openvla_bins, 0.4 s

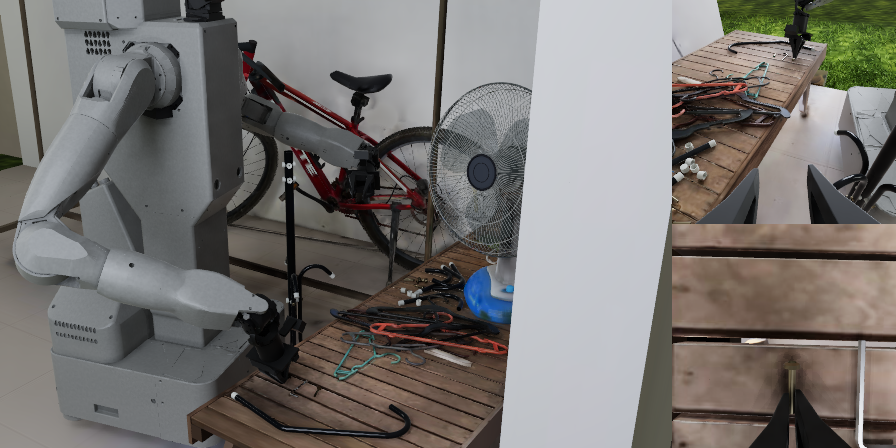R -120 347 1646, 21 76 61, 82 20 -53, 4. L 66 -84 2172, -20 59 -78, -98 -7 20, 29. Camera 904, 0 -94 -34

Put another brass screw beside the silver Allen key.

126 103 117 128 128 128 50 128 128 128 128 128 128 84
